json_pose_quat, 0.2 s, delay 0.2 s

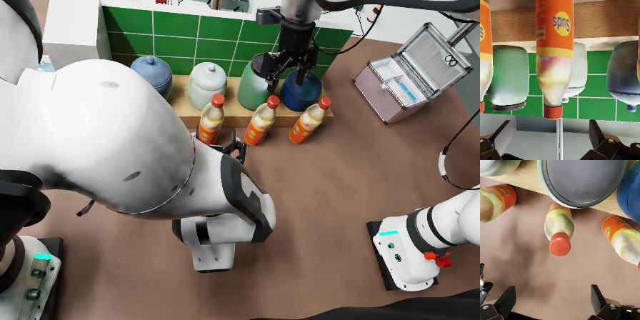R 356 -100 287, -32 -12 -94, 35 -94 0, 90. L 284 73 199, 99 -10 -9, 10 100 0, 90. Camera -121 199 815, 44 -25 -86, -10 -97 23
{"right": {"position": [0.356, -0.100, 0.287], "rotation": [0.031, 0.969, 0.176, -0.172], "gripper": 0.090}, "left": {"position": [0.284, 0.073, 0.199], "rotation": [0.674, 0.035, 0.737, -0.033], "gripper": 0.090}}

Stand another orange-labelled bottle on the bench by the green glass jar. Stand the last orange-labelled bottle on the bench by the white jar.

{"right": {"position": [0.339, -0.101, 0.311], "rotation": [0.030, 0.969, 0.174, -0.175]}, "left": {"position": [0.260, 0.079, 0.230], "rotation": [0.675, 0.036, 0.737, -0.030]}}
